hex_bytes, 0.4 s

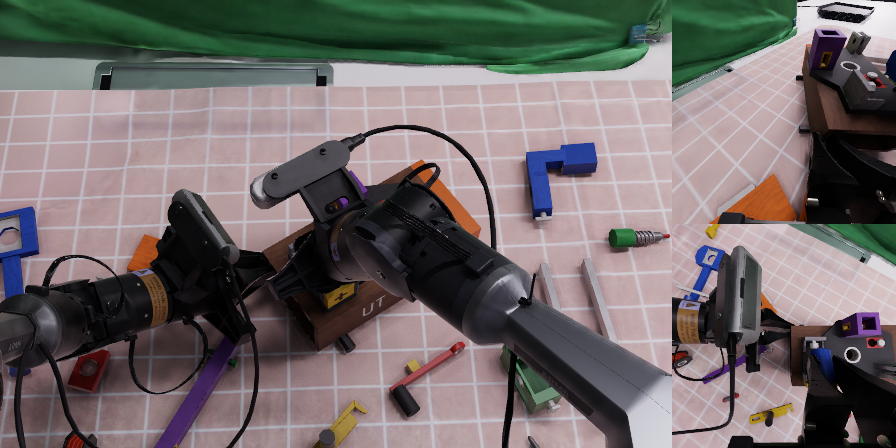R -14 735 387, -27 88 39, 83 1 55, 23. L -79 819 414, 71 51 49, 57 0 -82, 7. Camera 861, 0 87 49, 100 0 0

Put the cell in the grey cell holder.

7E07FE856800800800FFF800800800800800800FFF
